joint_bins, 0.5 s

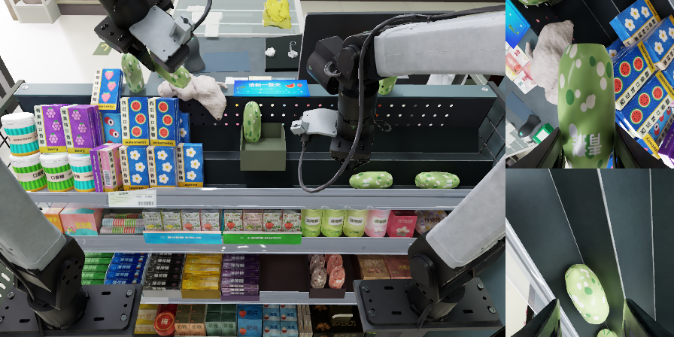R joints 27 84 56 -56 14 -46, 251 -198 93, 20 -17 -96, 93 -28 25, 41. L joints -24 88 99 -78 1 108, 305 144 273, 34 -16 -92, -68 63 -37, 34. Camera -232 2 566, 69 -2 -72, -2 -100 1

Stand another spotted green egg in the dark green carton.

122 127 117 135 133 102 106 128 128 128 128 128 128 76
